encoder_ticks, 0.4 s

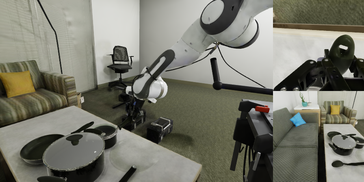R joints -31 98 19 -49 -10 164 -104, 717 -237 84, 37 4 -93, -90 28 -34, 32. Camera 291 480 516, 45 -85 -29, -88 -47 0
1697,3168,2263,1493,1938,3914,865,32

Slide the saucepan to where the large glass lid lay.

1668,3136,2263,1428,1934,3941,853,0
